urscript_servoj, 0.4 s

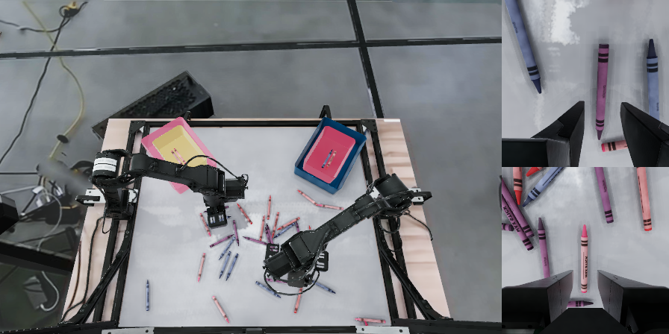R joints 29 114 80 -55 1 -54, -171 -129 43, 0 -1 -100, -14 -99 1, 26. L joints 3 107 70 -53 0 -10, 13 131 40, 0 1 -100, -98 -21 0, 26. Camera -296 10 1036, 42 0 -91, -1 -100 0
servoj([0.5068, 1.9901, 1.4047, -0.9542, 0.0213, -0.9369]) # right
rq_move(173) # right
servoj([0.0460, 1.8751, 1.2141, -0.9182, 0.0021, -0.1677]) # left
rq_move(173) # left

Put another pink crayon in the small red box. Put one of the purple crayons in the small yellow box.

servoj([0.5038, 2.0302, 1.3595, -0.8680, 0.0224, -0.9434]) # right
rq_move(172) # right
servoj([0.0465, 1.9141, 1.1709, -0.8323, 0.0030, -0.1805]) # left
rq_move(172) # left
